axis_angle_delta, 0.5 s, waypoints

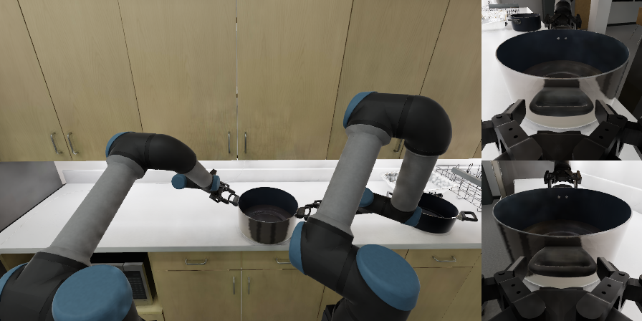R 545 -346 129, 35 86 -37, 92 -38 0, 85. L 691 6 135, -35 -86 -38, -93 38 0, 85. Camera -300 39 800, 91 -8 -41, -8 -100 0

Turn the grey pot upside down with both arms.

right rotation: 0.83 -0.03 -0.56 0.1; gripper: 8.5
left position: -0.5 -0.9 -0.4; rotation: -0.17 0.92 -0.34 0.2; gripper: 8.5
